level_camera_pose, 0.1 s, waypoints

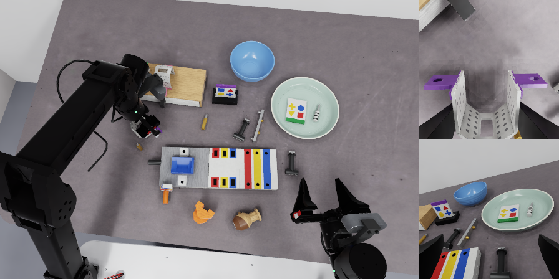R 255 622 96, -10 18 98, 96 29 5, 93. L -187 712 279, 3 100 1, 70 -2 -72, 52. Camera 763, 0 95 31, 100 0 0
R564656274490518598596529505093 L453678320503600501570498428052

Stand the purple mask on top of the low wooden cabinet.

R559651279492514599595530503060 L454676319509600500577493436011
